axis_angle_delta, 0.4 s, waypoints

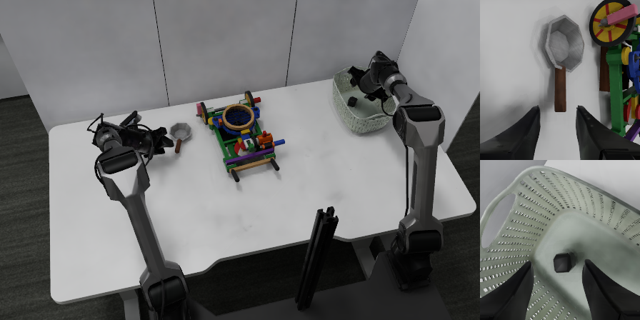R 556 -378 89, 51 -7 -86, -70 -62 -37, 45. L 487 258 56, 24 -66 -71, -2 -73 68, 32. Camera -433 230 1231, 57 -12 -81, -21 -98 0

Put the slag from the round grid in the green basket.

right position: -1.7 0.3 7.4; rotation: -0.12 0.99 0.03 1.4; gripper: 4.6
left position: 0.0 0.0 0.0; gripper: 3.3
